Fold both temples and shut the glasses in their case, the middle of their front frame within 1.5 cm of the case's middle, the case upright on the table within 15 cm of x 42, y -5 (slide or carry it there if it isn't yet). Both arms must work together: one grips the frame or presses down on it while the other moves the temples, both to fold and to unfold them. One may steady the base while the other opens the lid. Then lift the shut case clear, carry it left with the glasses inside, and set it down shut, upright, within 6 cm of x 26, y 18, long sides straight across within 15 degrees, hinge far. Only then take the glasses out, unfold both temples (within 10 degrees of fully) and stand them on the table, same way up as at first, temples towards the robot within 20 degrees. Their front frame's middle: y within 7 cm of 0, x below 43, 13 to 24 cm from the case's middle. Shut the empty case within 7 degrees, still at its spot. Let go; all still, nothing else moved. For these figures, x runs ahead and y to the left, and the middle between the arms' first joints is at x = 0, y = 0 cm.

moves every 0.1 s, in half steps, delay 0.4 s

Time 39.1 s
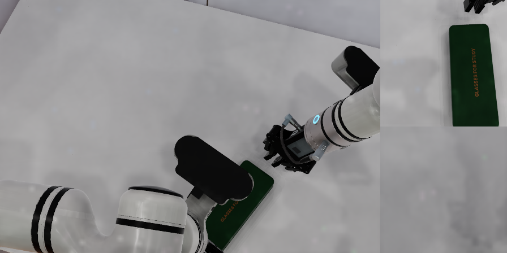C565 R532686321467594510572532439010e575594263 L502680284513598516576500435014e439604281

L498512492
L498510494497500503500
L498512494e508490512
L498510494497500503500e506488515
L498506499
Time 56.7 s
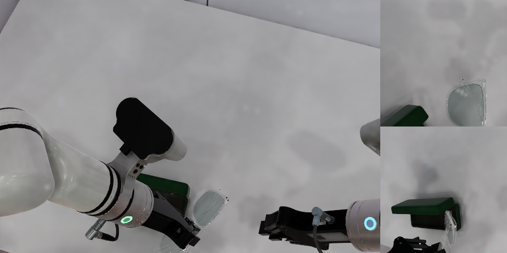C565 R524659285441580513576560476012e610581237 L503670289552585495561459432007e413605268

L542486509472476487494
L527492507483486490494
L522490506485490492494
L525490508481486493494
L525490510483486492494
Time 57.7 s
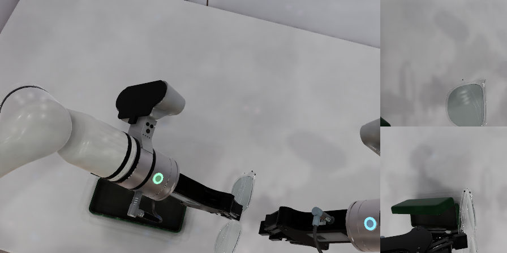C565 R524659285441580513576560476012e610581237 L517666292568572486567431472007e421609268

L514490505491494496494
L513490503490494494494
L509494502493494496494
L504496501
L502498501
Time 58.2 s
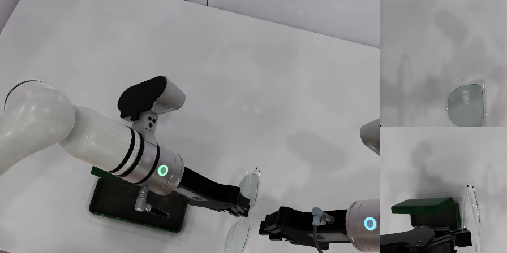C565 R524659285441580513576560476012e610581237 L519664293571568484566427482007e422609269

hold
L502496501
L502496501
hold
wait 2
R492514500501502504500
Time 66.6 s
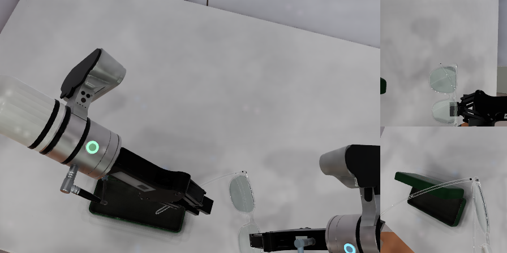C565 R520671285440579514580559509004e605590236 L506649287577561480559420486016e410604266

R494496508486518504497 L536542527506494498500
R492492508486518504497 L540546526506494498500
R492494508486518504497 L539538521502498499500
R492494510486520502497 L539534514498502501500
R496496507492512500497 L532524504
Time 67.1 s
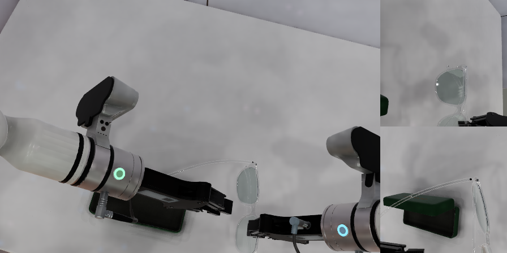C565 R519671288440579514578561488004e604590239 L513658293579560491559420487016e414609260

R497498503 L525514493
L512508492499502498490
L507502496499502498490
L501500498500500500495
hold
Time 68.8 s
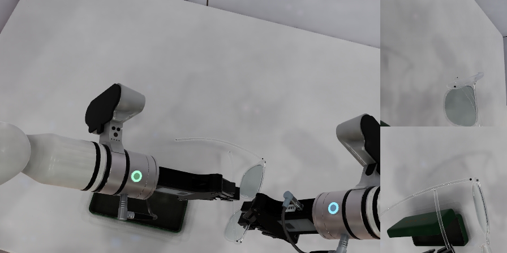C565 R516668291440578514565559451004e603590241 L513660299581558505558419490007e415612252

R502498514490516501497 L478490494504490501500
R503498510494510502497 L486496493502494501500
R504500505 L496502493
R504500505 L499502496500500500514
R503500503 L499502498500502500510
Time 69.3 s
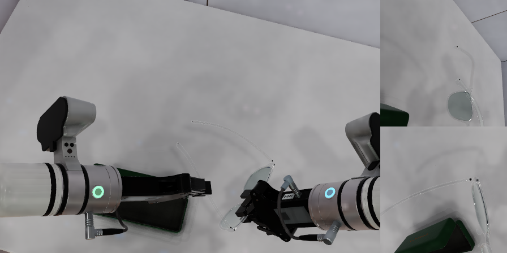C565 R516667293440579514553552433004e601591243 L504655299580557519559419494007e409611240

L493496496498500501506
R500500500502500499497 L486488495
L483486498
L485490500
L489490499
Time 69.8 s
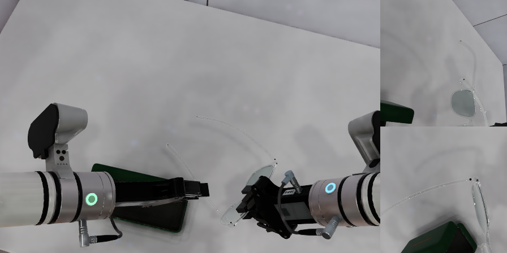C565 R516667294441579515553552433004e601591243 L503655297580558519559420494017e408610237

L489490499
L489490499
L487492499
L492494500
L496496501
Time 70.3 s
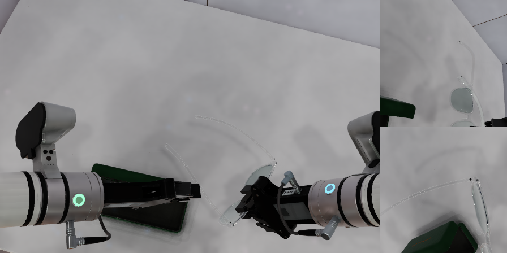C565 R516667294441579515553552433004e601591243 L499652297579558519560420494017e406609236

hold
hold
hold
hold
hold
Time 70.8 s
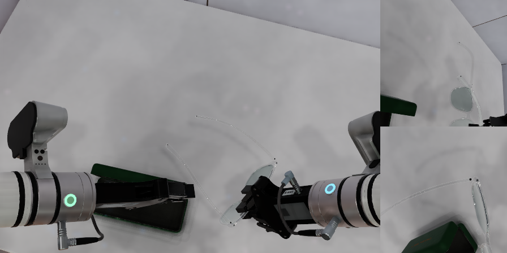C565 R516667294441579515553552433004e601590243 L498652296579558519559420495017e404608235

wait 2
R508498500508486492497 L487492499510512508483
R515498502515474486497 L474486497521522515483
R516496506518470483497 L468486505523526517493
R518498505518470483497 L467490507523526517500
R518500505516468483497 L467496515523526517500
R519500507516468483497 L470502519521528517500
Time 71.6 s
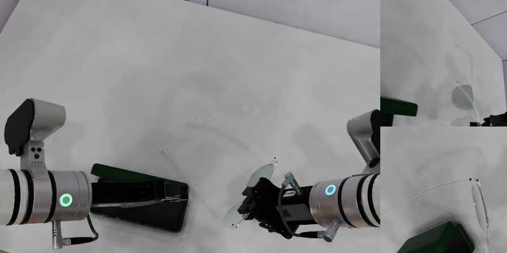C565 R518667294443581514561553441004e601589245 L496650296578560517563424484000e402606238

R517502510514468484497 L473508524521528515500
R517504510514466484497 L476510527521528515500
R515504510514468484497 L478516527521528515500
R513506509512468484497 L483518528521530515500
R513508511512466484497 L486520525518530514500
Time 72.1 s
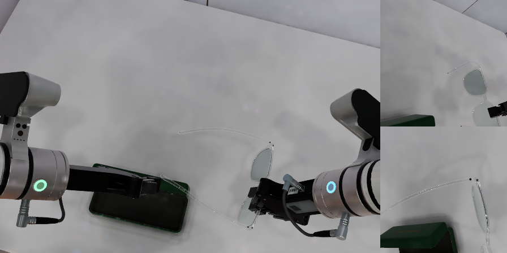C565 R523668296453587512583548473004e600584251 L487650300571569511564441451000e396600249

R509510510512466484497 L488522524518530514500
R506512507510466485497 L490526523516530512500
R508512508510464485497 L490526523516532512500
R506512507508464485497e476504519 L491528521516532512500
R506512507508466485497e474506519 L493528521516532512500
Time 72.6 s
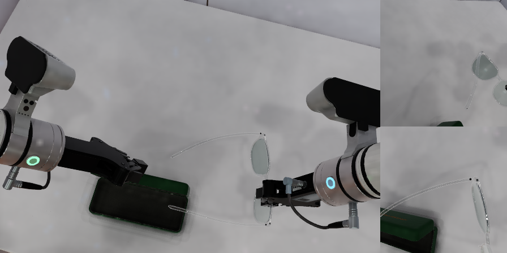C565 R526670298463592510593537506004e597581256 L482655307564576506553461425000e397596260

R502514506507464486497 L495530518516532512500
R502516506507464486497 L495532518515532510500e527502532
R501516504507464486497 L496534516515534510500
R501516504505464486497 L498534515513534511500
R502514506505464486497 L499534513513534511500
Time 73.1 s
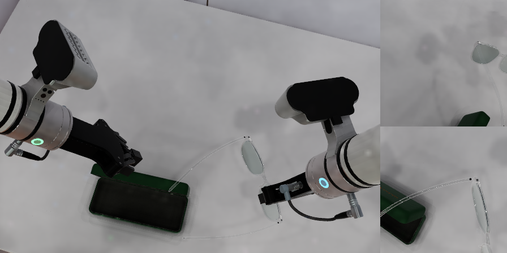C565 R529674300473596507590523538004e591580261 L480663313557582500531479407000e401594270

R499514502505464486497 L499534511513534509500
R498516501503462487497 L498536509511534509500
R501518502503462487497 L498538509511534509500
R498518501501464487497 L501538504510536508500
R498518499501464487497 L501538502510536508500
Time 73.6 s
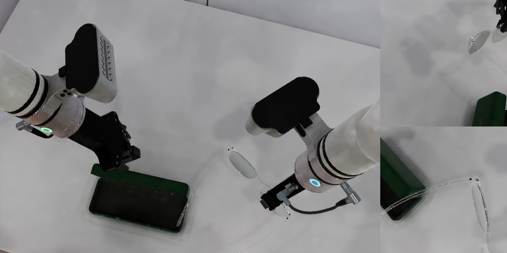C565 R530677301482598505576511563004e585580266 L479670316549587495504492400000e408594277

R496516499499462488497 L498522484505520505500
R496516499499462488497 L495506468
R496516499499464488497 L490504461
R495518497497462488497 L487506466
R495518497498478494497 L490510470
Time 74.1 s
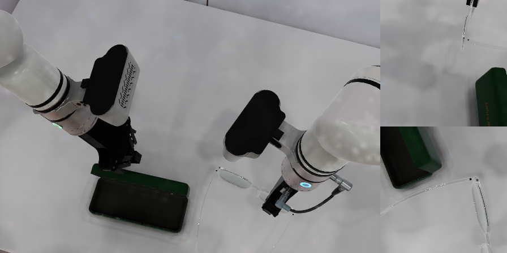C565 R531682302493600502551502586004e576580270 L478678317542590490477501403000e413594281

R493520496499494498497 L490512472
R497516497 L483480484
R499510496 L474448497
R498506499 L475440507
R498504501 L466446505501500502540
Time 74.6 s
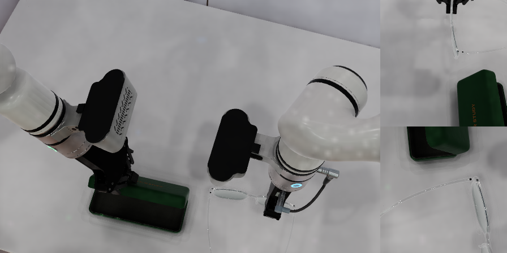C565 R531687302500600500531500595004e568582272 L476679307542590490476500403000e407594277

L457446503501500502540e473478493
L458452505500498500540e475480492
R498500499498500501519 L478476502500500500533
R498500499498500501519 L492494500500500500520
R497500497500500500515e503508495 L499500498500500500510
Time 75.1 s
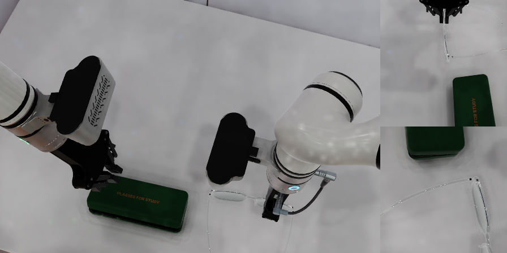C565 R531688302500600500531500595004e568583272 L468665308541591490476500403035e402590276

Re503508495
R501502498
hold
hold
R500484500
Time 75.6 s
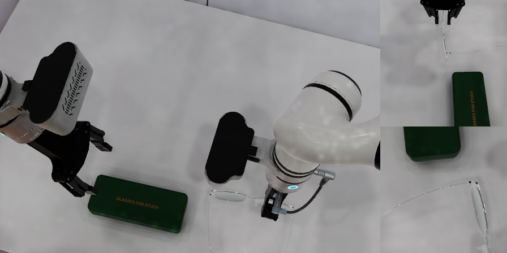C565 R531688302500600500531500595022e568583271 L466663308541591490476500403061e399588275

R500472500
R505448503500500500540
R507438504500500500540
R508442508502502499528
R516456504502502499509
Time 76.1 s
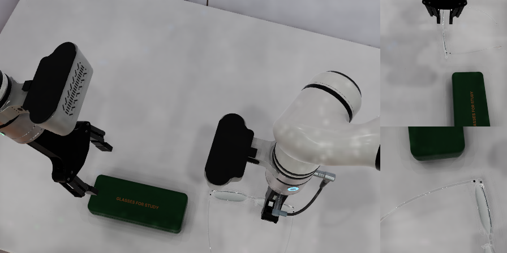C565 R530686301500600499530501595022e569582272 L466663308541591490476500403061e399588275

R517464502
R517472502
R513478503
R511482501
R509484502
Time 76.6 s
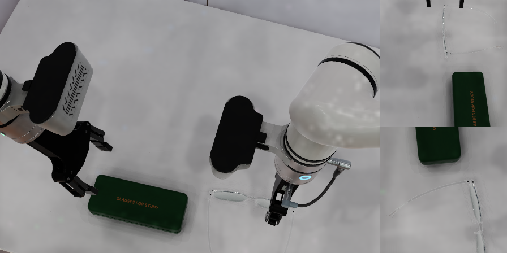C565 R532673301499600500530501595062e573575273 L466663308541591490476500403061e399588275

R507486502
R507486502
R507486502
R507486502
R505490503
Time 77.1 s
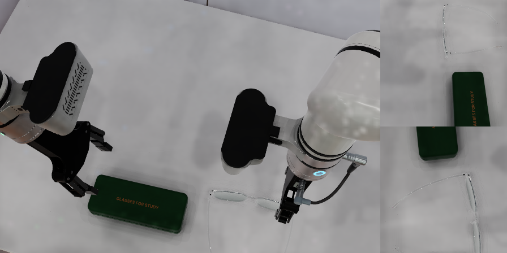C565 R535669301500600499530501595062e577572272 L466663308541591490476500403061e399588275

R503494503
R501498504
R501498504
hold
hold
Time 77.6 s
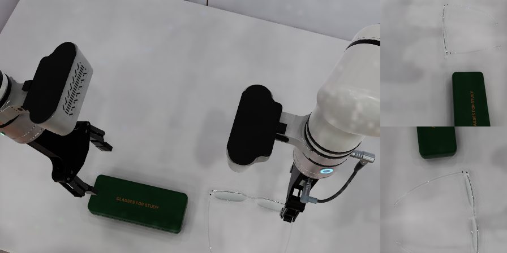C565 R536667301500600499531501595062e578571272 L466663308541591490476500403061e399588275

hold
hold
hold
hold
hold
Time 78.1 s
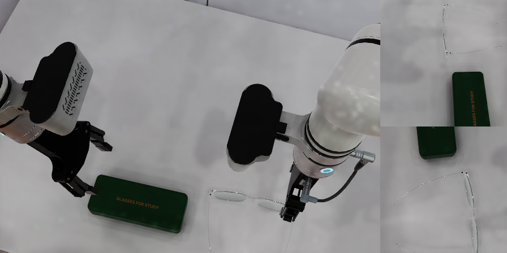C565 R535667301499600500531501595062e578571272 L466663308541591490476500403061e399588275

hold
hold
hold
hold
hold
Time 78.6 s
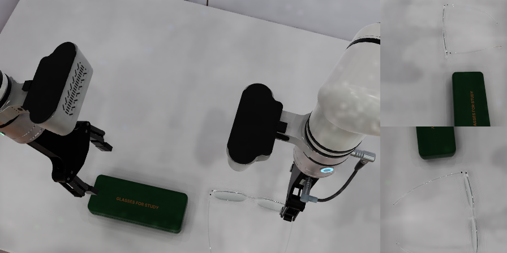C565 R536667301499600500531501595062e578571272 L466663308541591490476500403061e399588275

hold
hold
hold
hold
hold
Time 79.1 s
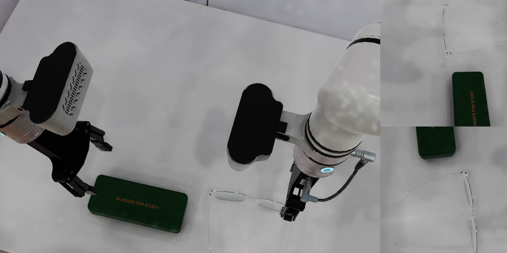C565 R536667301499600500531501595062e578571272 L466663308541591490476500403061e399588275

done
